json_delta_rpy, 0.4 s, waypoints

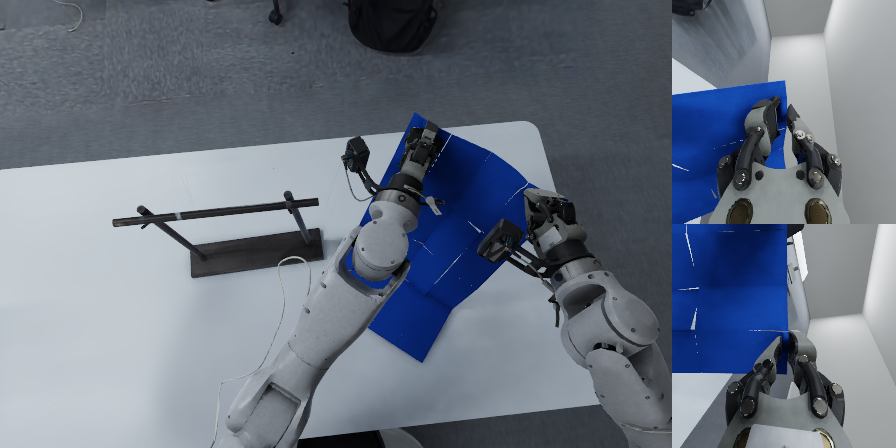R 505 -359 442, 95 6 -30, 30 -32 90, 8. L 643 -209 442, 86 -50 -7, 4 -7 100, 8. Camera 248 1 1147, 33 -4 -94, -12 -99 0

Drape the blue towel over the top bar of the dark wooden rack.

{"right": {"position": {"x": 58.8, "y": 68.9, "z": 94.8}, "rotation": {"roll": -12.0, "pitch": -10.9, "yaw": 5.0}, "grip": 0.00}, "left": {"position": {"x": 50.4, "y": 78.7, "z": 92.5}, "rotation": {"roll": -3.2, "pitch": -3.6, "yaw": 4.2}, "grip": 0.00}}
